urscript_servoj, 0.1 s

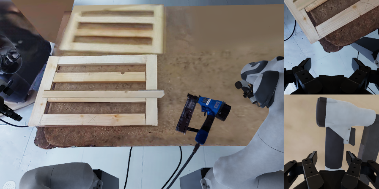R joints -14 30 -15 -120 14 148 -110, 499 -642 32, -1 1 -100, 42 -91 -1, 61. L joints 7 -37 33 -144 20 111 12, 274 619 317, 0 0 -100, -50 -86 0, 85. Camera -43 25 1069, 47 1 -88, -1 -100 -2
servoj([-0.2506, 0.5222, -0.2666, -2.0926, 0.2482, 2.5769, -1.9196]) # right
rq_move(72) # right
servoj([0.1141, -0.6411, 0.5769, -2.5084, 0.3555, 1.9288, 0.2062]) # left
rq_move(0) # left

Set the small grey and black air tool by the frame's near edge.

servoj([-0.2513, 0.5510, -0.2610, -2.0673, 0.2534, 2.5855, -1.9135]) # right
